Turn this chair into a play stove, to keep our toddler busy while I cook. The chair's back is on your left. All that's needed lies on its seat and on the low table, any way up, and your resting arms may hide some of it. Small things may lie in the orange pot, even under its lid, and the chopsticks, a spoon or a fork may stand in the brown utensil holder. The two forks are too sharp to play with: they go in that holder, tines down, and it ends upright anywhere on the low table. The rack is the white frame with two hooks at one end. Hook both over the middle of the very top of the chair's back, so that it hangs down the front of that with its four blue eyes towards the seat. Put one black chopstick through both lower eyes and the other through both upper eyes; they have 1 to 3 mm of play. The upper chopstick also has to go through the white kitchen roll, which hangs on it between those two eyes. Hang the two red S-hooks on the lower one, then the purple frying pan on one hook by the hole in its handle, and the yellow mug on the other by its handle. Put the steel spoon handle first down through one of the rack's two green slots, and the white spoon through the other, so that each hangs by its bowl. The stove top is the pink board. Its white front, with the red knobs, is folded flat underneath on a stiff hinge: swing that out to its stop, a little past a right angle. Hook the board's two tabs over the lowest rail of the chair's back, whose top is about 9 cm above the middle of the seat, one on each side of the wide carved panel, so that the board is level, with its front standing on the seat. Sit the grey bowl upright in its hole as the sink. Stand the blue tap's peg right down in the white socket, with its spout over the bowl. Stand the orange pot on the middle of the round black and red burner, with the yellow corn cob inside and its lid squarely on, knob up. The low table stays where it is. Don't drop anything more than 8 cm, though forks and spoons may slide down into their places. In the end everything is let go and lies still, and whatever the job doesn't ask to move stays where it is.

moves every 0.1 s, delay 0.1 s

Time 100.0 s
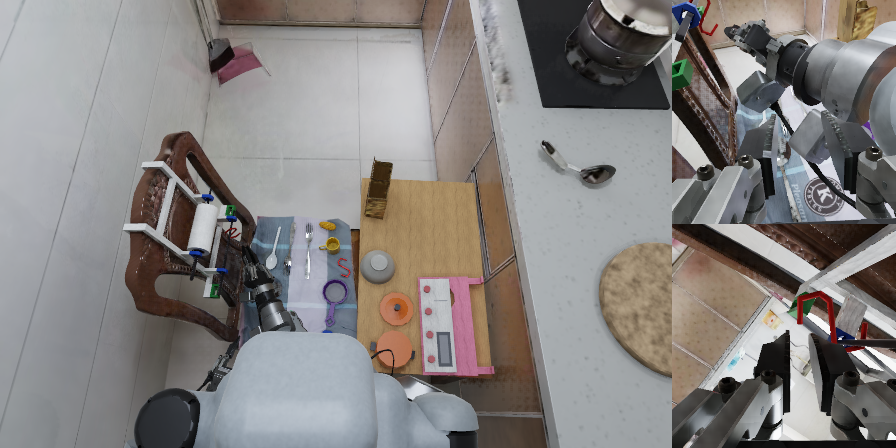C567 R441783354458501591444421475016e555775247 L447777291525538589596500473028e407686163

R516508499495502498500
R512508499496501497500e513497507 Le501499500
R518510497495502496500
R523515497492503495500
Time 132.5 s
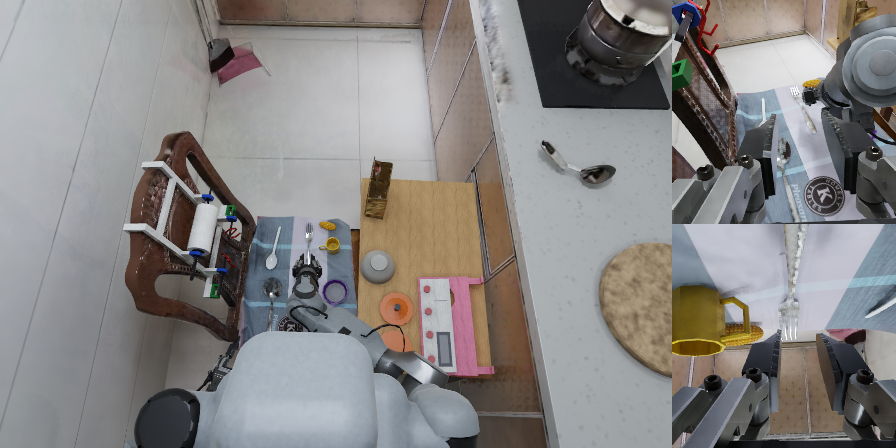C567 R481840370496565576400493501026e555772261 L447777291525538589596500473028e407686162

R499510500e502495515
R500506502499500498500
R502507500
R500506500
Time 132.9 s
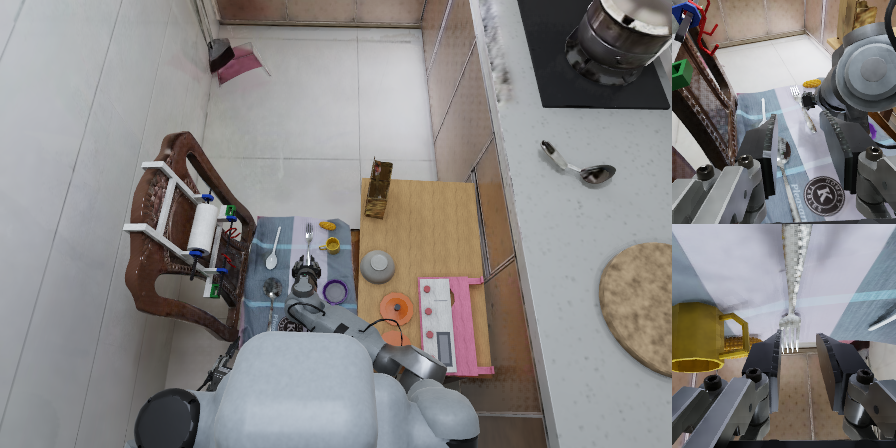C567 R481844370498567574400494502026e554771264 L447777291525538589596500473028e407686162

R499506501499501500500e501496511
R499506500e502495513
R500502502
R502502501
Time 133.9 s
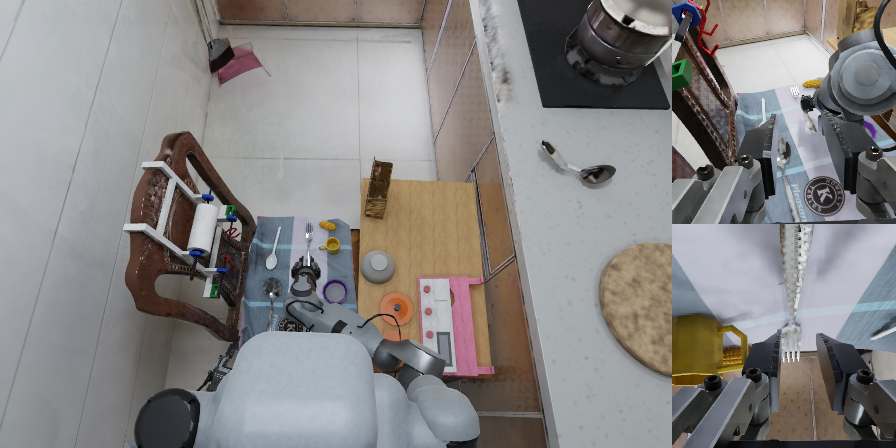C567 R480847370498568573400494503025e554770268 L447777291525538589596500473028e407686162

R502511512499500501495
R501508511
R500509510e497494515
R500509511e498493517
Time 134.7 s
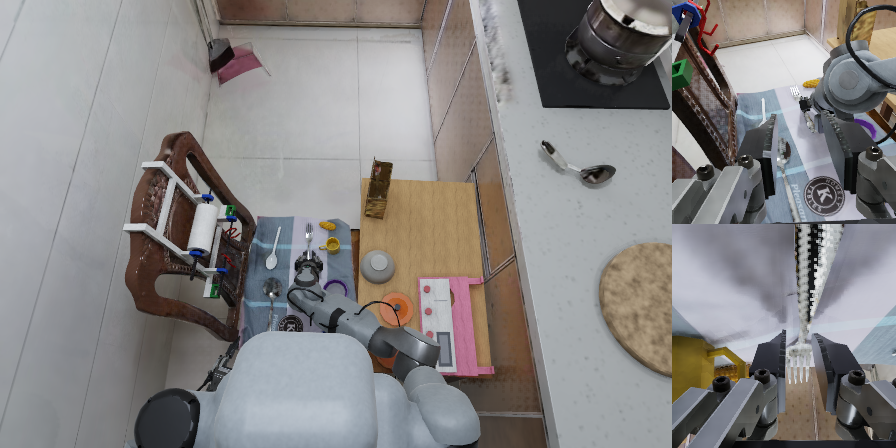C567 R482854378498569573400494503020e551767275 L447777291525538589596500473028e407686162

R498504504e499495510
R498503504e500495511
R499502506
R500503504
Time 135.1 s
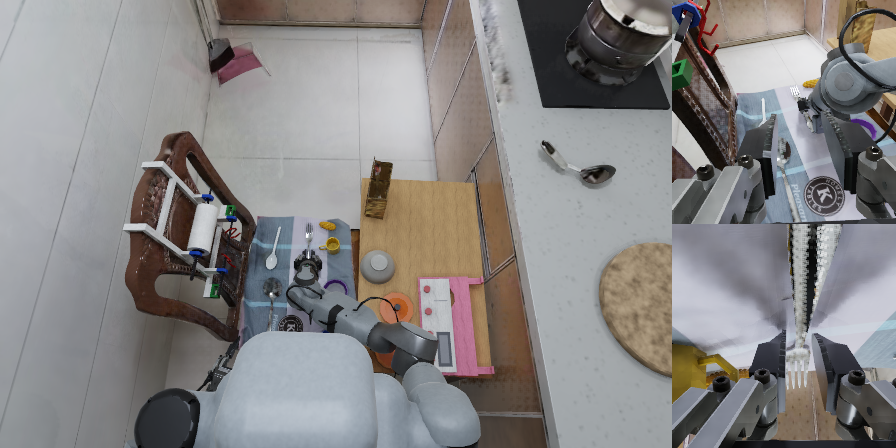C567 R481855380498569573400493503020e551766278 L447777291525538589596500473028e407686162

R497502501500500501481
R498501500500500501481
R498500500500500500489
R498500499500500500494
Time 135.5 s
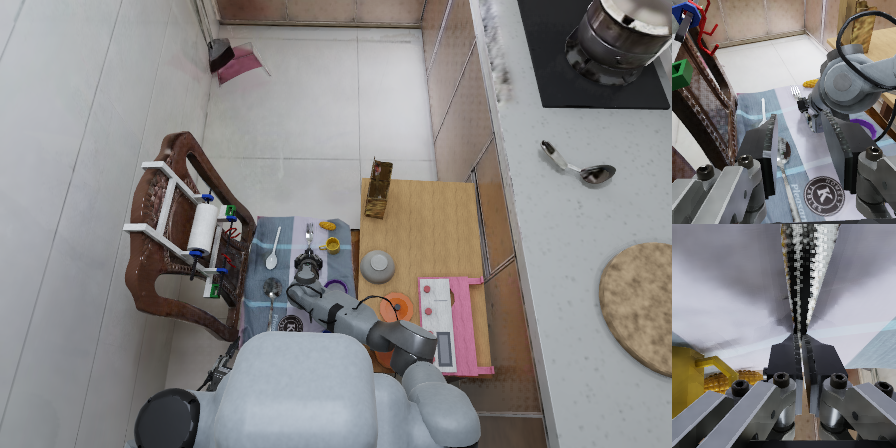C567 R481856381498568573400493503007e550766278 L447777291525538589596500473028e407686162

R498500499500500500494
R499500499500500500494
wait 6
R499489500
R499478500
R499460500499502504495
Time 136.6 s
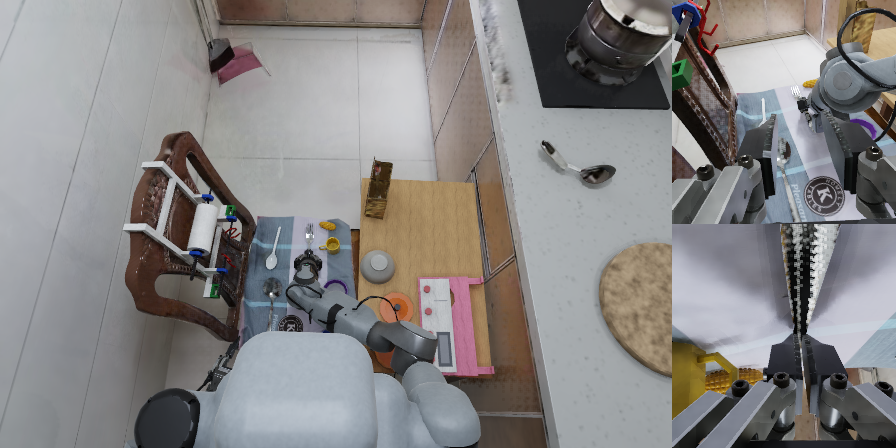C567 R481854380498569573400494503006e551766278 L447777291525538589596500473028e407686162

R500448499498504506495
R500439497497508511495e524495503
R499436494496510514495e522495502
R501434495496511515495
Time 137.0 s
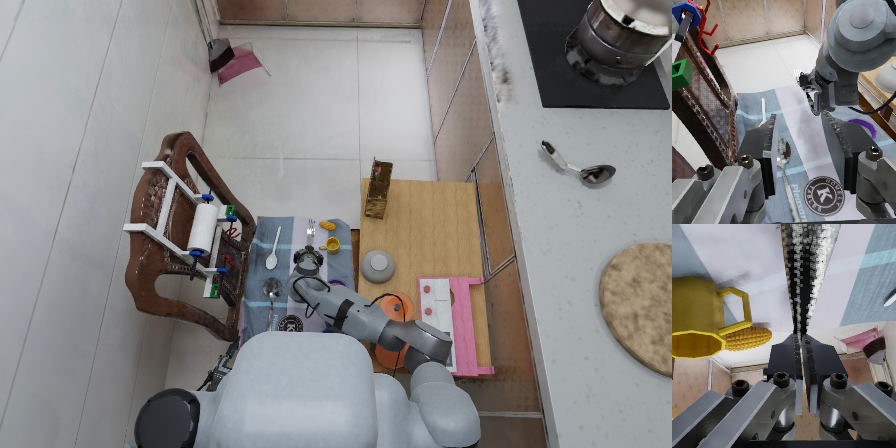C567 R483836377498573568402485513006e558765278 L447777291525538589596500473028e407686162

R500435494496512515495
R502436493496512515495
R502437492495512515495e508496504
R507440496495512515495e510492510
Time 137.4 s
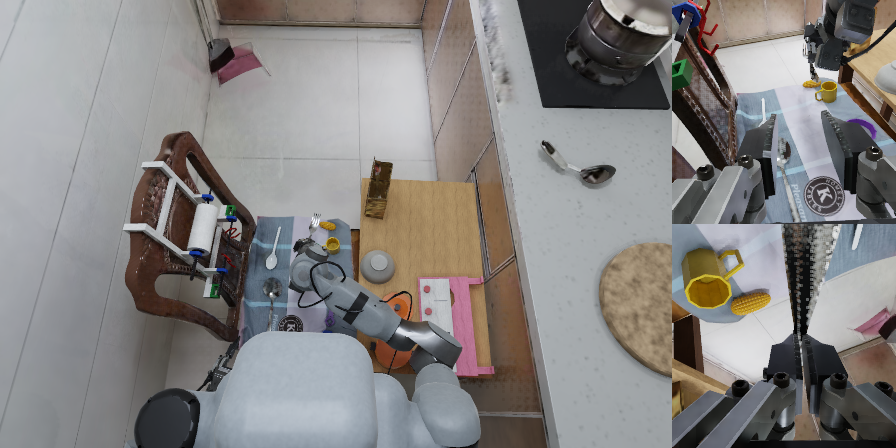C567 R484813373495578562411469532006e562765277 L447777291525538589596500473028e407686162

R509440501496512515495
R515445507496512514495
R516450509496512515495e514486516
R521454514496513515495e528475524
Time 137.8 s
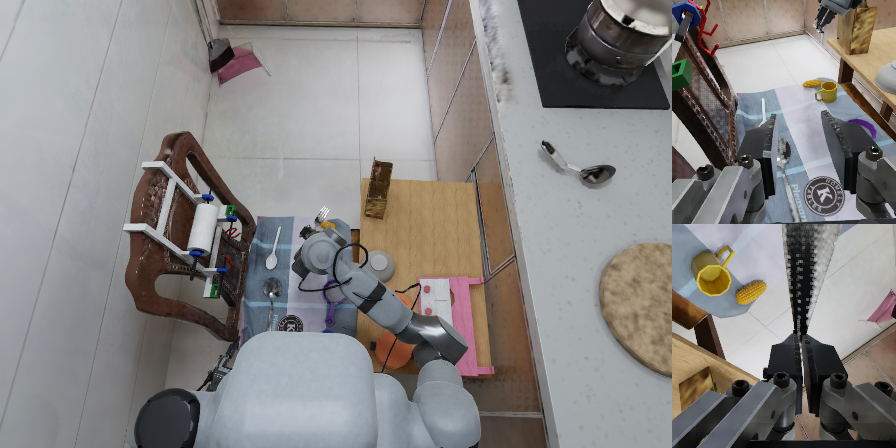C567 R488792372488582556425456550006e566762281 L447777291525538589596500473028e407686162

R528457519496513513495
R530459522496513513495
R530460522496513513495e531471517
R531461523496513513495e529471515
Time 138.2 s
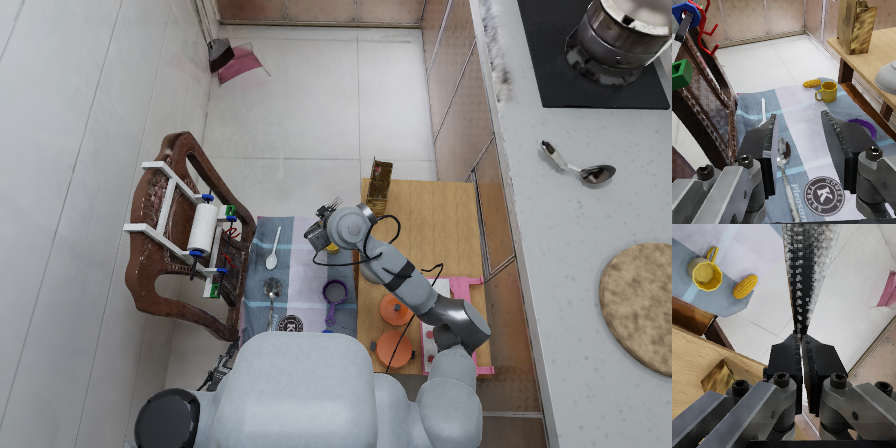C567 R497777377481584551446448566006e576752289 L447777291525538589596500473028e407686162

R532462524496513513495
R531463523495513513495
R530464521494513514495e521476508
R532462522495513514495e522475507
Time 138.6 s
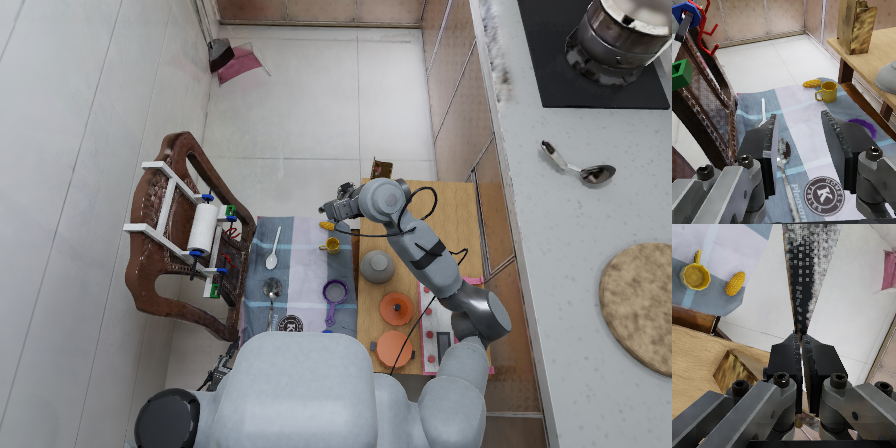C567 R508764384473584547469446578006e584743293 L447777291525538589596500473028e407686162

R533462523496514513495
R532463522495513513495
R530464521494513514495e515477506
R533465522494514514495e517476505
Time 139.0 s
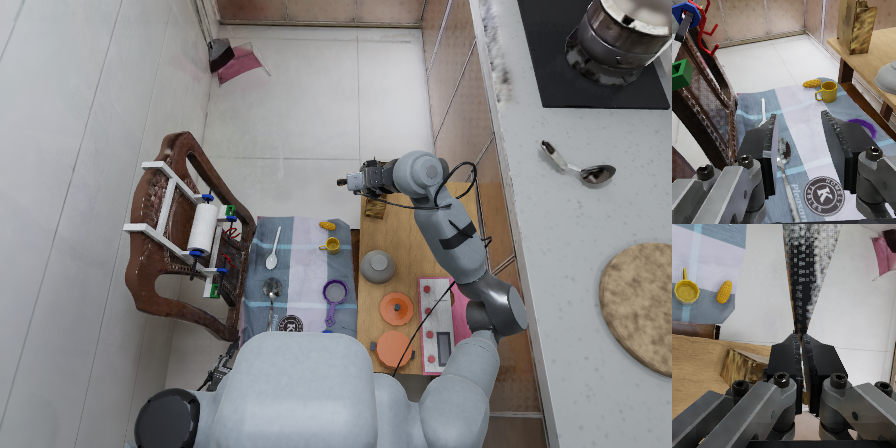C567 R518750392465582545493450586006e590736295 L447777291525538589596500473028e407686162

R532466522495514513495
R529475523495513513495
R525483522495513514495
R522497523494513515495e510491498
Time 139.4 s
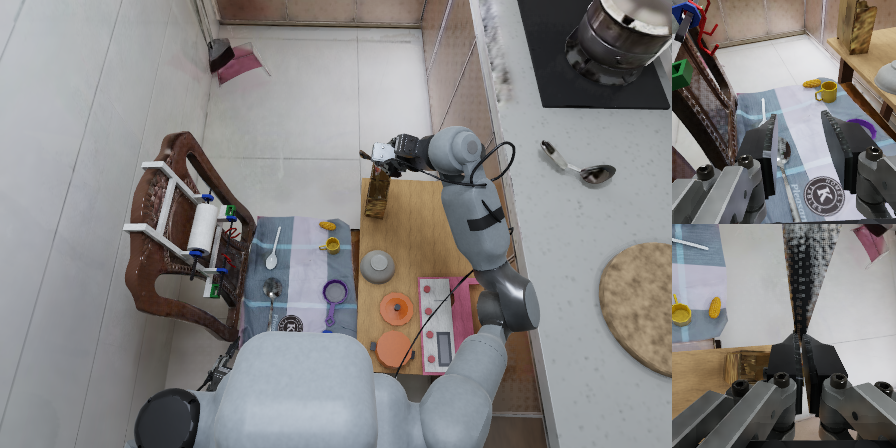C567 R530739400458579545518459589006e594729297 L447777291525538589596500473028e407686162

R517505523494513515495e510492497
R520520524493513512495
R514525523494512512495
R508520515495508509495
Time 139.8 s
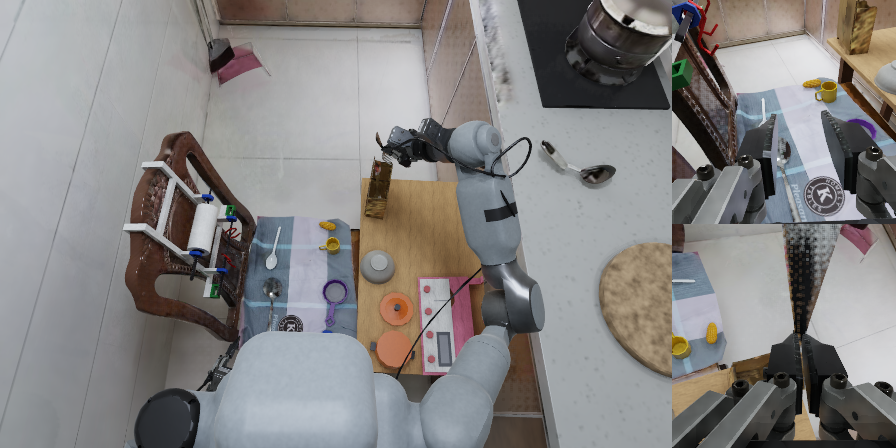C567 R536743409451574546541472587006e596729296 L447777291525538589596500473028e407686162

R508519514496508509495e498505498
R509520520496510511495e496505499
R510522515495508508495
R507519513496507507495
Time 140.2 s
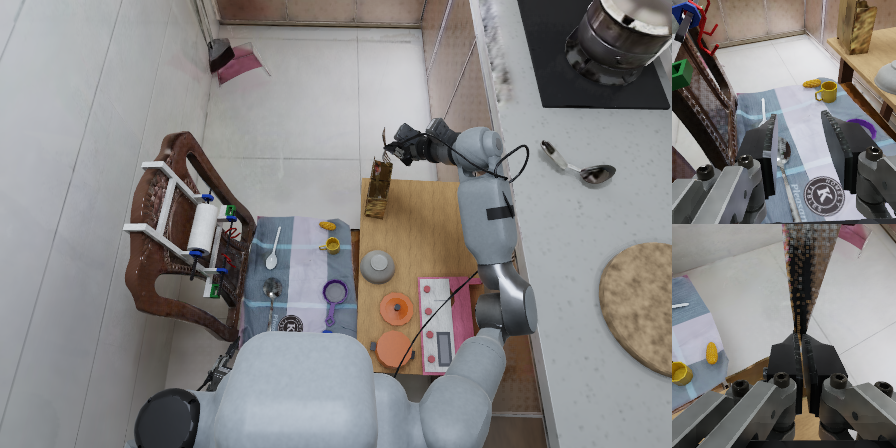C567 R539751415447570548553484583006e593733296 L447777291525538589596500473028e407686162

R505513514497507508495
R506515512497506507495
R506513510497505506495
R504507508498504504495
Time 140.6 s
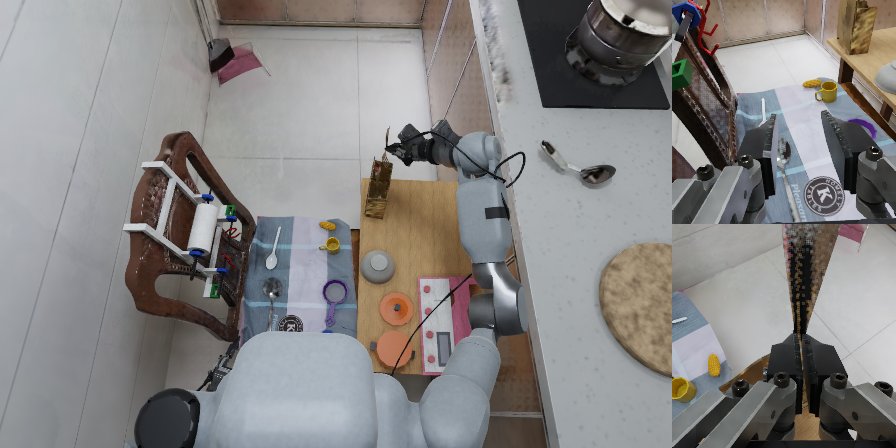C567 R541758420445568549561493579006e590735296 L447777291525538589596500473028e407686162

R503505507499503503495
R502504506500503503495
R503504505499503503495
R503504504499502503495
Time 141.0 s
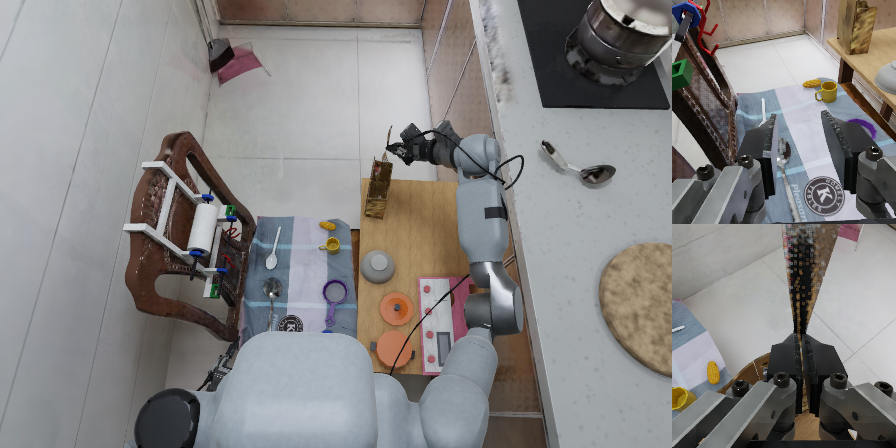C567 R542761422444566550564497576006e588736297 L447777291525538589596500473028e407686162

R502503505499502503495
R503503506500503503495
R502502505500502502495
R502501503e502498501
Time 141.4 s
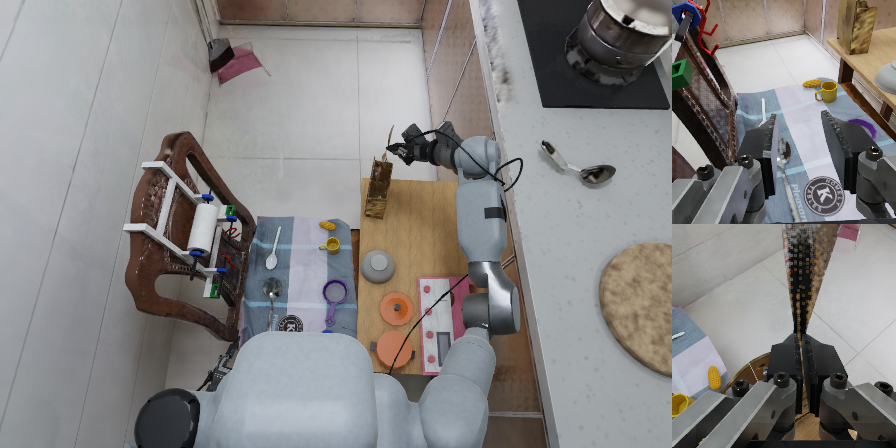C567 R542763423443565550567501575006e587737297 L447777291525538589596500473028e407686162

R501499502
R502498502
R503498502
R502498502
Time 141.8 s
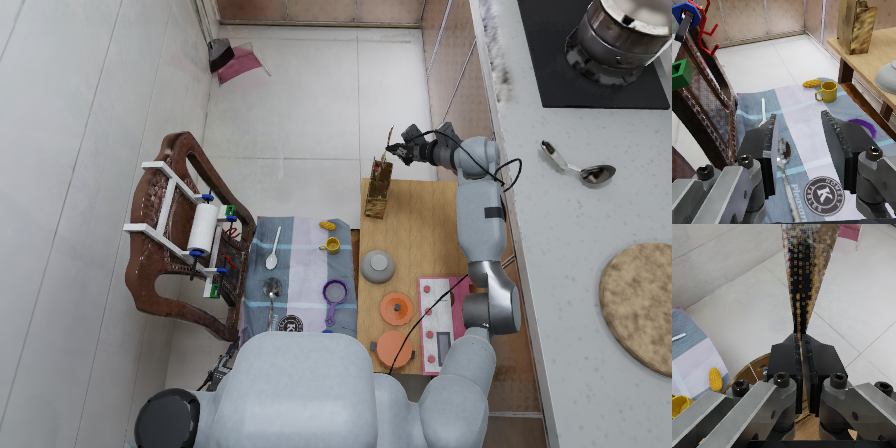C567 R542763424443565550567501574006e587737297 L447777291525538589596500473028e407686162

R502498501
R502498501
R502498501
R501498501
R501498501
R501499501
R501499501
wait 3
R502507504501501500495
R504515508501502500495
R502525507501502501495
R500529505
R500532501
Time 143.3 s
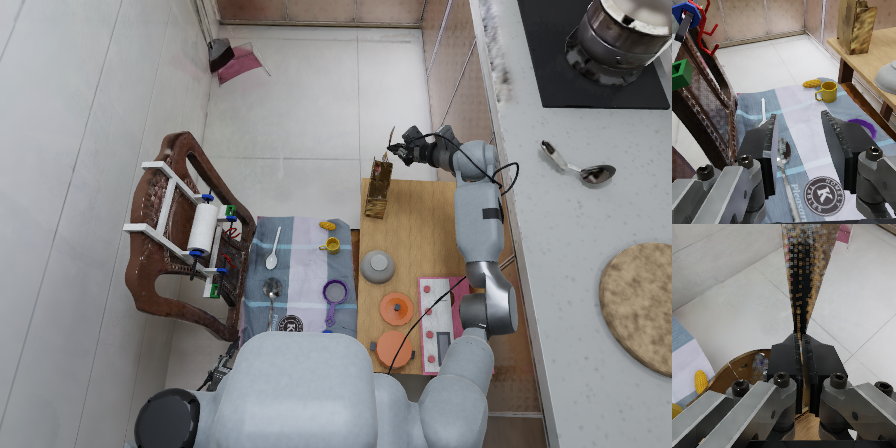C567 R544769427444563553568499573006e586738297 L447777291525538589596500473028e407686162

R500531500
R500531500
R499530499
R499520499
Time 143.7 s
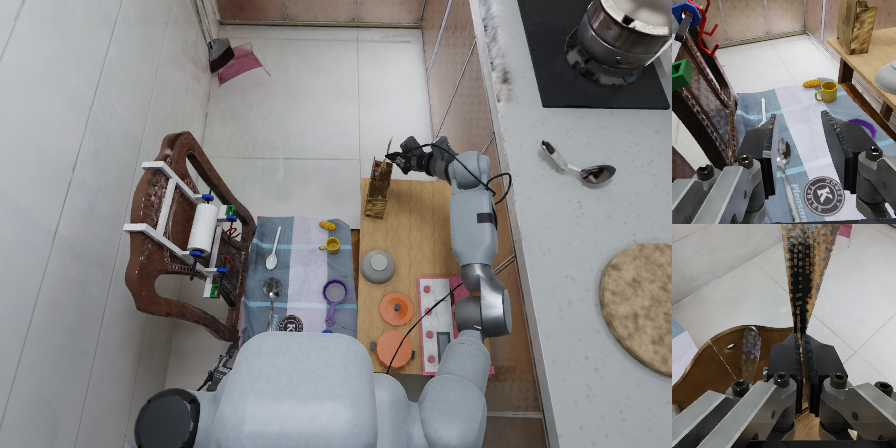C567 R544780427444563553568499573006e584741296 L447777291525538589596500473028e407686162

R499517499
R499516500
R499518499
R499515499
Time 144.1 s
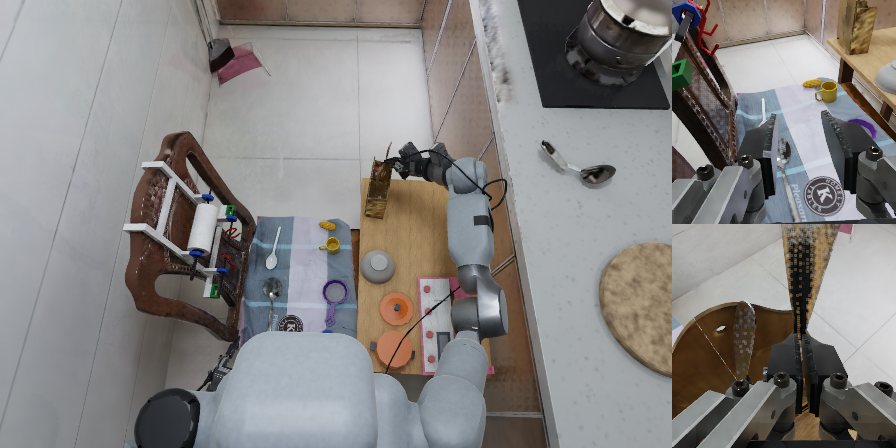C567 R544787427444563553568500573006e582742296 L447777291525538589596500473028e407686162

R499512499
R498510499
R498509499
R498509499
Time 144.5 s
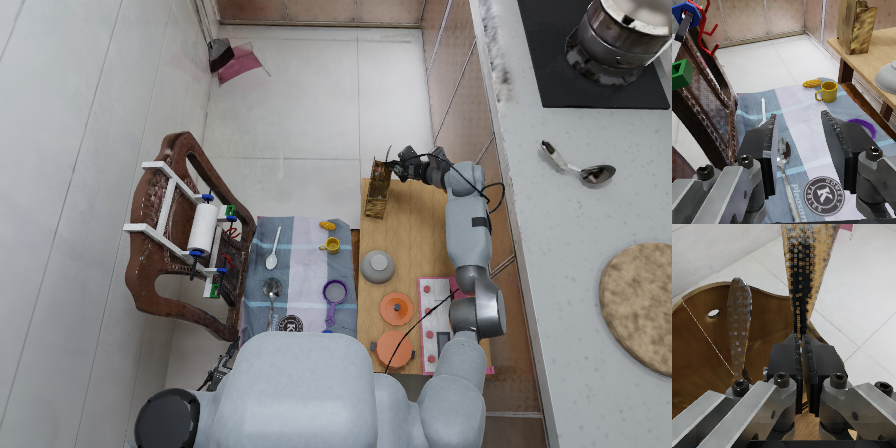C567 R544791427444563553569500573006e581743296 L447777291525538589596500473028e407686162

R499508500
R499509499
R499508499
R498505499500500499530
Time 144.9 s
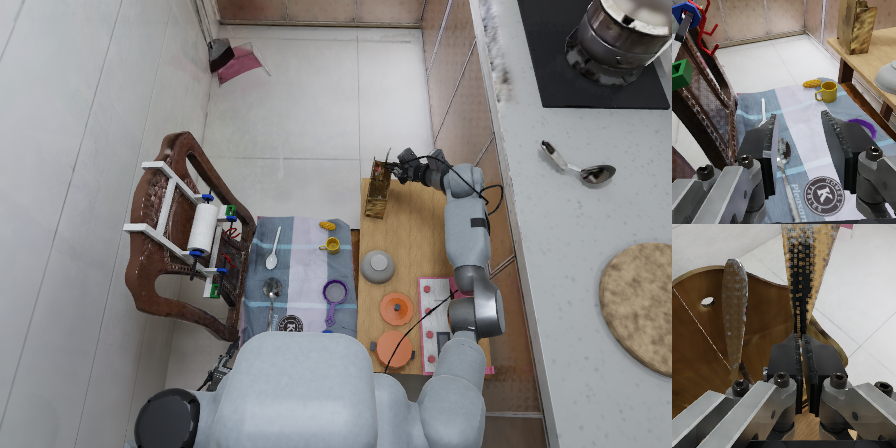C567 R544793427444563553569500573006e581743296 L447777291525538589596500473028e407686162

R498503499500500499530
R497501499500500500525
R498501500500500500508
R498501499
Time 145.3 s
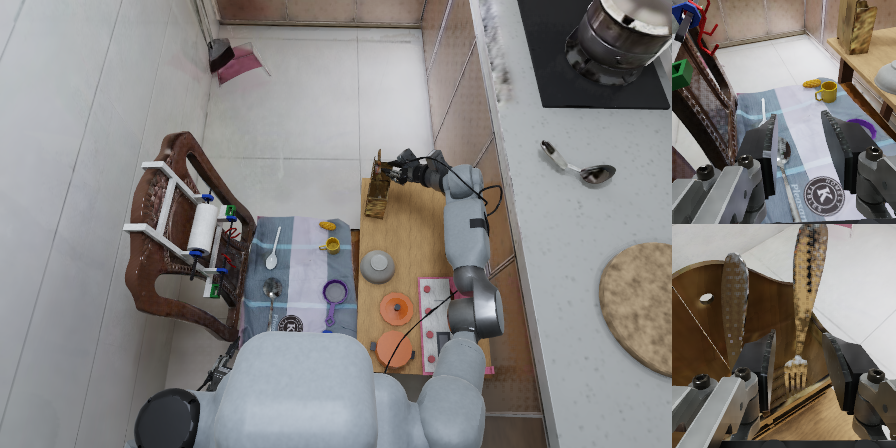C567 R544794427444563554569499573034e581743296 L447777291525538589596500473028e407686162

R498501500
R498501500
hold
hold
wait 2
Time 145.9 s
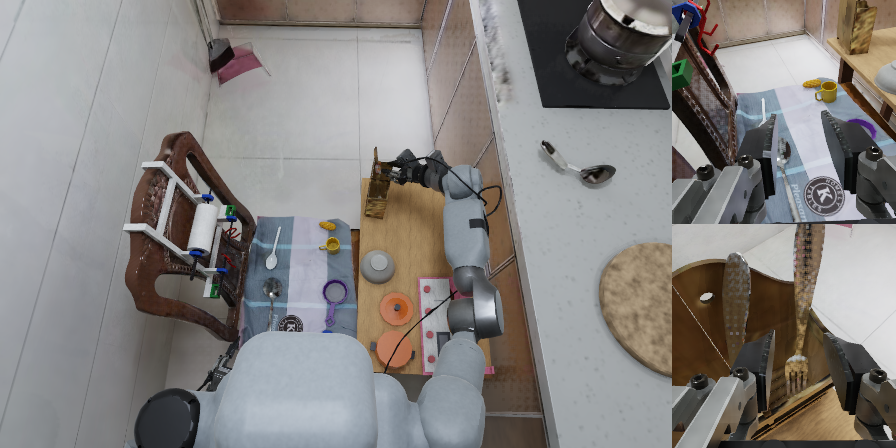C567 R544794427444563554569499573035e581743296 L447777291525538589596500473028e407686162

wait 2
R502489498 L500510504497499501500
R504478496 L501519509495498501500
R505471496 L502525515494498501500
R504471497 L501530518493498501500
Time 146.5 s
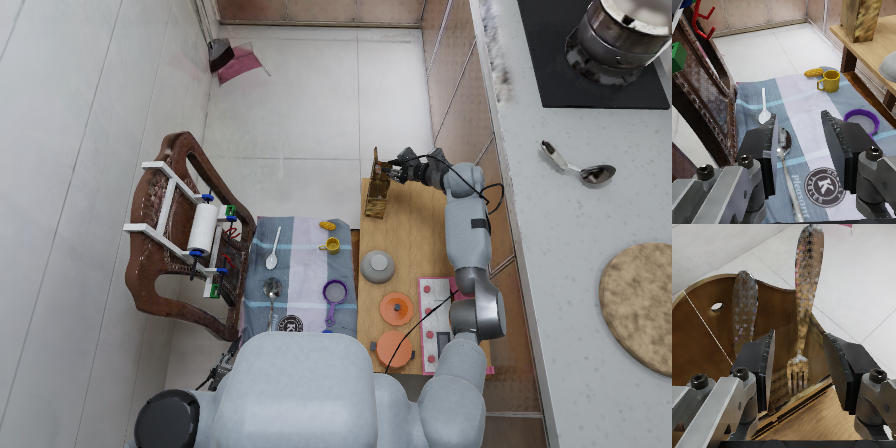C567 R544790426444564553569500572035e582743295 L448783292523543587597500474028e408691162

R503475496 L501528517493498501500
R504475496 L502528517493498501500
R504474496 L502530518493497501500e496541511
R503475497 L501529518494497501500e496540513
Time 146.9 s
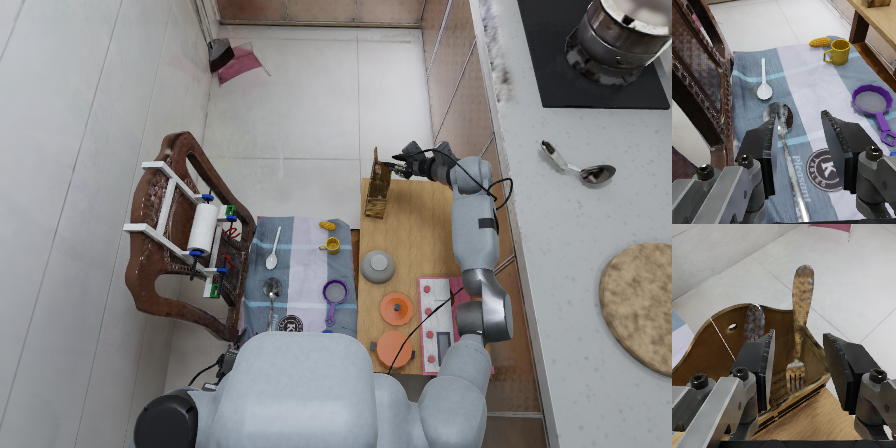C567 R546781425444564553569500572035e585742294 L448796298519553582597499478028e408706164

R503473497 L503530517493499501500
R504473497 L502532517492498501500
R504473497 L502529518493498501500
R499477487500501504500 L503530516494498501500
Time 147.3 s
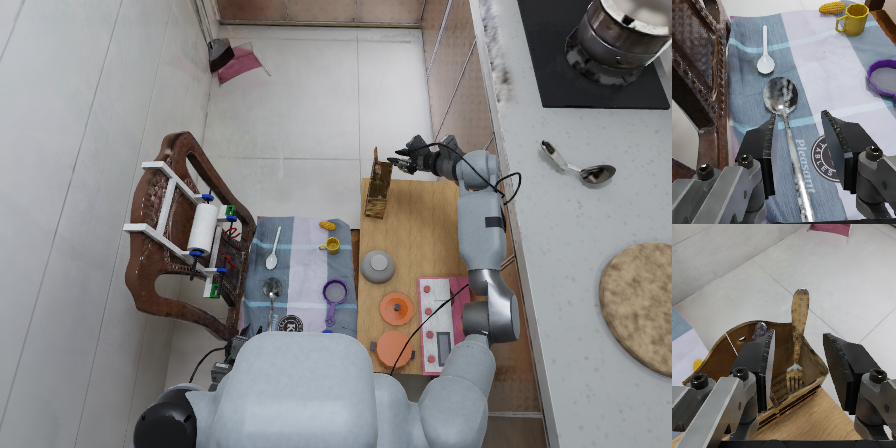C567 R547772423444564553569500572035e588741292 L448808304516563576598498481028e408721169

R495480477499502507500 L502533515494497501500
R494486473499502507500 L502533512495497501500e502532519
R490491470499503508500 L502531508497497501500e499524517
R488497466499504509500 L503533503497497501500
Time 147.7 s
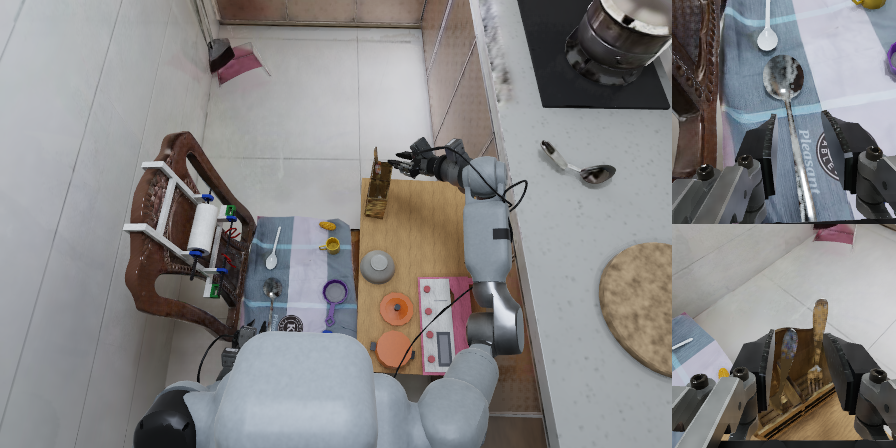C567 R545765415440559554571508570035e592744286 L448821309512569572599498485028e411734175

R487502463498504509500 L503535500497497500500
R492508470497502504500e539483469 L502524500
R487510468497501505500 L501524498500497500500e498509508
R484504467498502509500 L501528496501496500500e499509509
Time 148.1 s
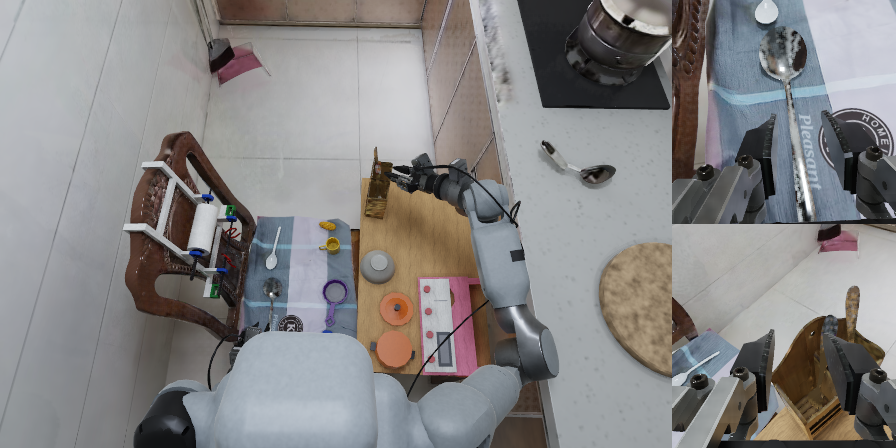C567 R542764404437553556574518565035e605742272 L449832310509570571599498489028e413740179

R486503462497503510500e511507462 L503535491500497500500
R491501474498502506500e513498474 L502525493
R491501474499502506500 L502518495500498500500
R487501469499503509500 L501515498501497500500e495507508
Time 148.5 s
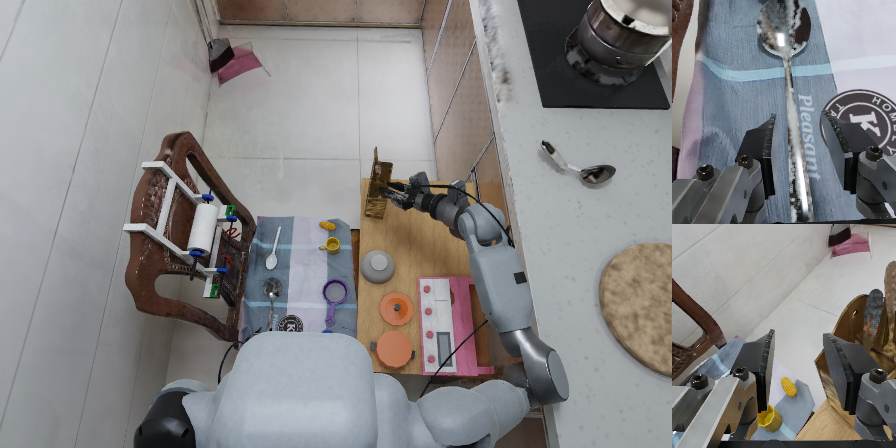C567 R538765393433547558574528561035e608745260 L450842308506570572600498493028e413744181

R485504461497503510500 L501519496e493507510
R489501473498502507500e513492474 L502513497
R489499474499502507500e516486475 L501506498
R489503468498503507500
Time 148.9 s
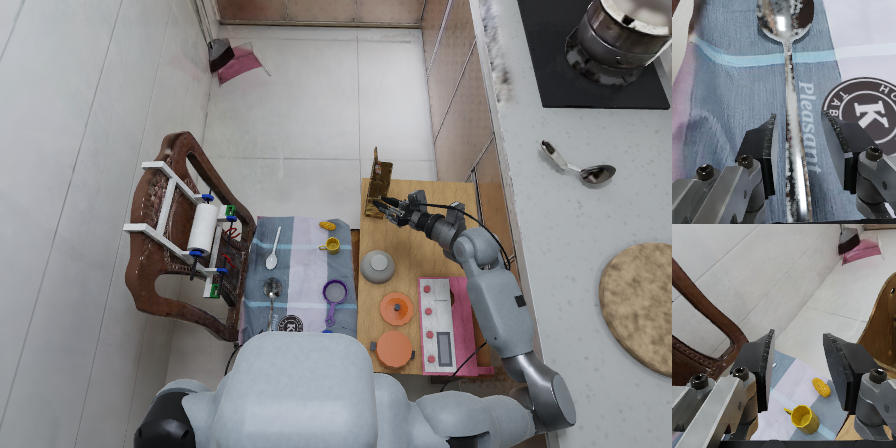C567 R534765382431540560572539557035e610746248 L450847307505569572600498495028e412746184

R483505461497503510500 Le491501506
R488502473498502507500e510489476 Le490501506
R489501474498502507500e512484478
R489501468498503508500
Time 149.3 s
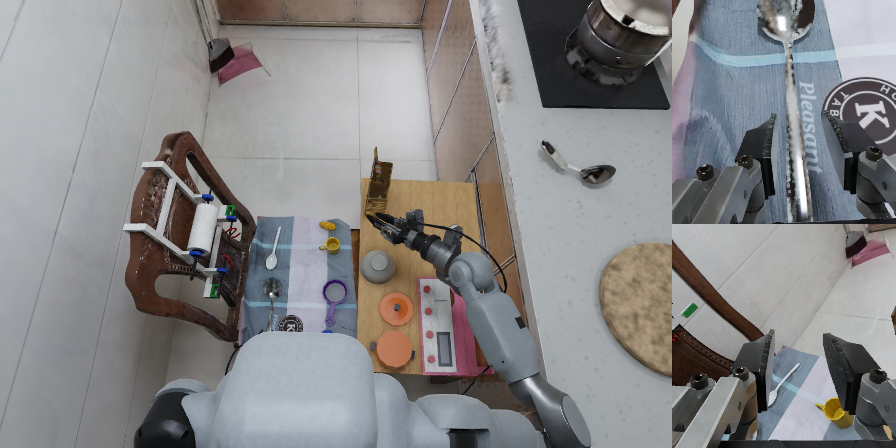C567 R529766371430534562570549552035e613744236 L450847307505569572600498495028e410746185

R483504460497503510500
R489502473498502507500
R489501474498502507496
R488499470498503509500e498494471 Le493501505
